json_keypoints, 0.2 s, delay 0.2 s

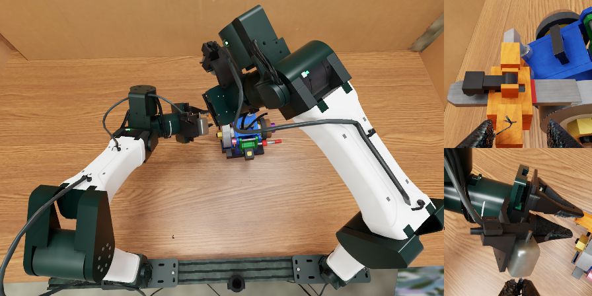R 328 48 337, 27 51 -82, 58 -76 -29, 0. L 390 66 172, 34 -87 -37, -83 -9 -55, 29. Camera 62 39 785, 37 -2 -93, -3 -100 1
{"right": {"points": [295.6, -13.7, 434.9, 321.9, 55.2, 339.7, 333.4, 39.9, 333.9]}, "left": {"points": [350.0, 169.9, 216.2, 370.1, 63.8, 158.5, 410.8, 68.2, 185.2]}}

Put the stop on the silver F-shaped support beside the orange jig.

{"right": {"points": [295.4, -13.8, 435.1, 321.8, 55.1, 339.9, 333.3, 39.8, 334.2]}, "left": {"points": [344.7, 190.9, 223.0, 368.1, 85.7, 164.8, 408.0, 90.5, 192.8]}}
